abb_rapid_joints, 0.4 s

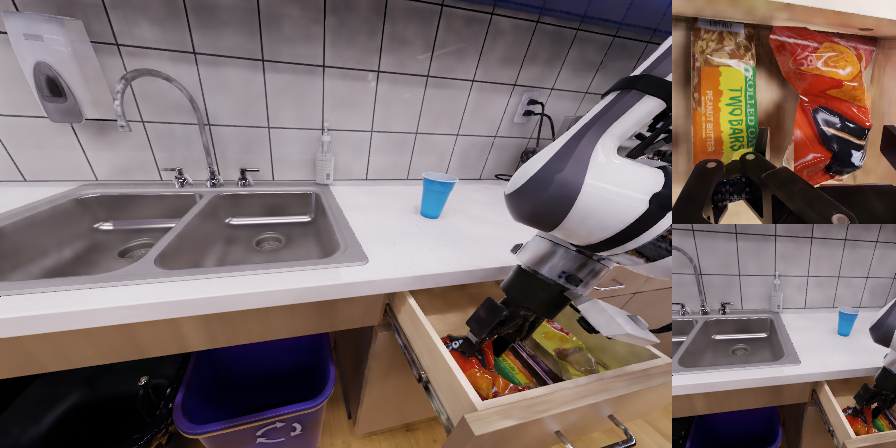R joints -22 34 26 -142 47 166 -50, 409 88 83, -5 40 -91, -4 91 41, 81. Camera 250 407 441, 86 -23 -46, -24 -97 5
MoveAbsJ [-21.5,34.3,25.7,-141.8,46.7,166.4,-49.7], vmax, fine, tool0;
g_MoveTo 81.4;

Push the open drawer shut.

MoveAbsJ [-22.0,31.0,25.0,-143.4,46.0,164.3,-49.2], vmax, fine, tool0;
